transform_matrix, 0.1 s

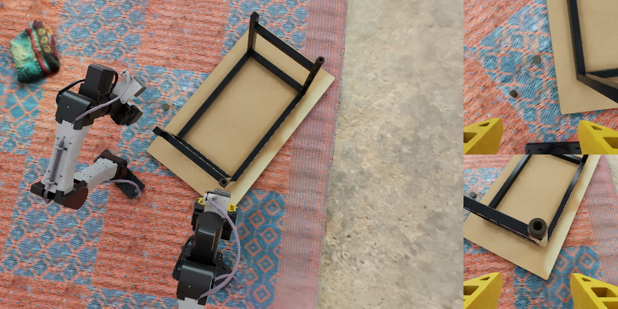R 159 -128 341, 60 35 -72, 51 -86 0, 55. L 196 264 281, 43 -3 -90, -6 -100 0, 56. Camera 147 -187 1366, 13 12 -98, 69 -73 0
right matrix: 0.622 0.506 0.598 0.159 0.365 -0.863 0.350 -0.128 0.692 0.001 -0.721 0.341; gripper: 0.055
left matrix: 0.903 -0.056 0.427 0.196 -0.049 -0.998 -0.026 0.264 0.427 0.002 -0.904 0.281; gripper: 0.056

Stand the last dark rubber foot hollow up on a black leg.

right matrix: 0.622 0.506 0.597 0.159 0.366 -0.862 0.350 -0.128 0.692 0.002 -0.722 0.341; gripper: 0.056
left matrix: 0.942 -0.244 0.229 0.197 -0.253 -0.967 0.009 0.290 0.220 -0.066 -0.973 0.214
